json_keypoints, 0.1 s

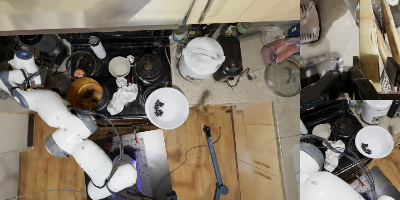R 616 491 189, -21 57 -79, -94 10 32, 41. Camera 261 -240 1250, 12 -2 -99, -19 -98 0
{"arm": {"points": [641.4, 422.5, 284.4, 645.0, 488.0, 179.4, 587.7, 494.2, 199.0]}}

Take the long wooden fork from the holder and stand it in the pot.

{"arm": {"points": [641.0, 427.2, 281.4, 646.6, 491.8, 175.9, 588.9, 498.3, 194.5]}}
